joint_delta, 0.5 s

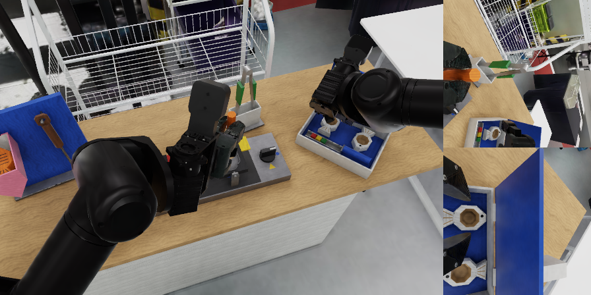R joints -98 -44 121 -86 -159 -14 -68, 602 -360 162, 32 -41 -85, -79 -62 0, 49. L joints -51 23 -43 -110 83 62 42, 552 -71 296, 68 -53 -51, -62 -78 -2, 16. Camera 155 77 835, 53 -17 -83, -30 -95 0

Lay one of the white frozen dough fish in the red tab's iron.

R523512507522507499521499 L518506487498467478477484
